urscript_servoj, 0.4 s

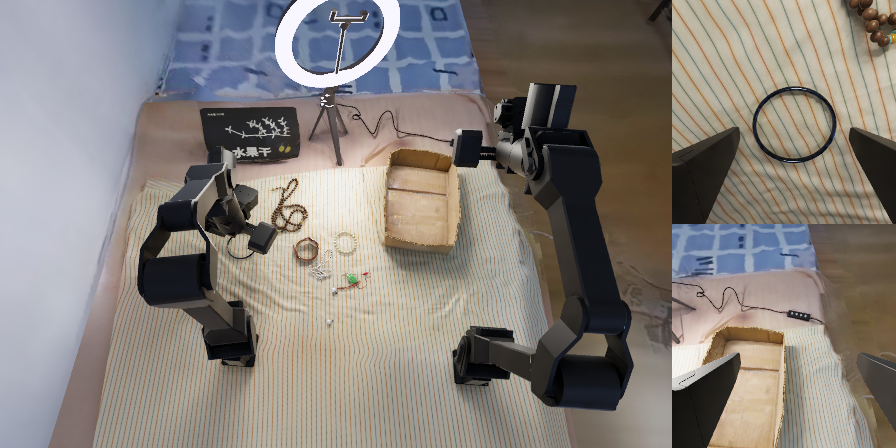R joints 0 71 73 -45 1 -1, 353 -230 269, 73 -1 -69, 0 -100 2, 86. L joints 11 89 48 -49 0 30, 236 274 27, 1 -1 -100, -33 -94 0, 82. Camera -138 40 831, 47 2 -88, 7 -100 2
servoj([0.0043, 1.2431, 1.2676, -0.7823, 0.0173, -0.0143]) # right
rq_move(0) # right
servoj([0.1868, 1.5472, 0.8337, -0.8470, 0.0071, 0.5300]) # left
rq_move(13) # left

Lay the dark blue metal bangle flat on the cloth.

servoj([0.1854, 1.5618, 0.8115, -0.8111, 0.0071, 0.5325]) # left
rq_move(12) # left
